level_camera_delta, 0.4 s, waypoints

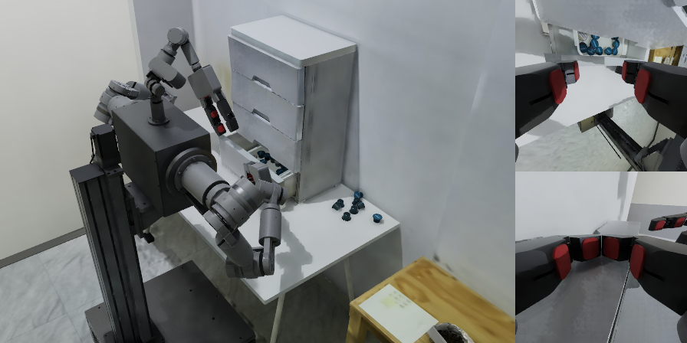R -33 1228 1748, -26 43 87, -26 -90 36, 1. L -136 1079 1906, 43 82 -36, 45 -55 -70, 106. Camera 1316, 0 56 83, 100 0 0

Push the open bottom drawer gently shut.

R535495525500500499499 L497502504500498501501
